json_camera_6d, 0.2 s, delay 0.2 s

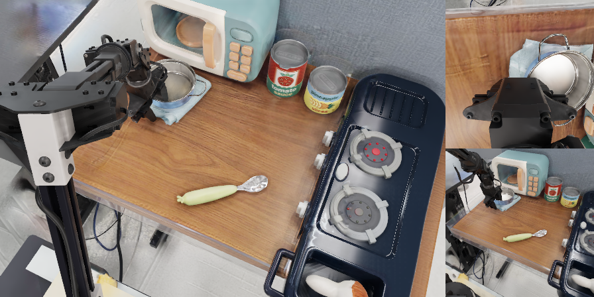R -121 -76 737, 10 37 93, 48 -83 28, 30. Camera 615, 0 -51 -86
{"arm": {"position": [-0.121, -0.076, 0.737], "rotation": [-0.873, -0.415, 0.256, 0.478, -0.833, 0.279], "gripper": 0.030}}

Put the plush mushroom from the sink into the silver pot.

{"arm": {"position": [-0.121, -0.084, 0.731], "rotation": [-0.874, -0.422, 0.242, 0.477, -0.842, 0.254], "gripper": 0.034}}
